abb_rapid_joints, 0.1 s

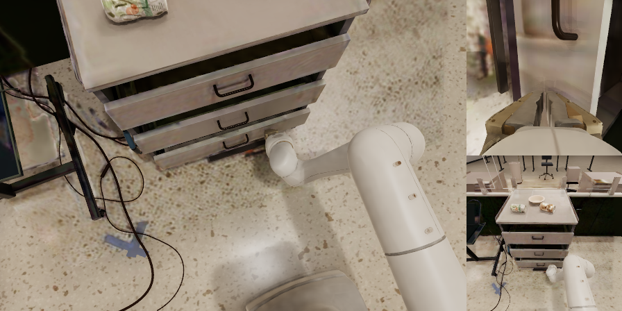R joints 0 87 36 80 -137 49 35, 659 -101 -644, 69 -2 -73, 72 -2 69, 0. Camera 329 162 623, 23 -9 -97, -34 -94 0
MoveAbsJ [0.4,86.9,36.0,79.9,-137.4,48.7,35.0], vmax, fine, tool0;
g_MoveTo 0.0;

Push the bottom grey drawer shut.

MoveAbsJ [-0.2,86.8,36.6,81.2,-138.5,49.9,35.4], vmax, fine, tool0;
